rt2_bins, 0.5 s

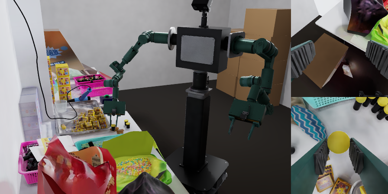R 495 -384 96, 44 27 -86, 61 -79 6, 32. L 550 479 322, 73 1 -68, 1 -100 0, 80. Base. Camera 1699 785 909, -75 -56 -34, -60 80 0

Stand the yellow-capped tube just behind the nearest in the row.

0 21 138 104 136 139 180 161 128 128 128 128 128 128 0 128 128 127
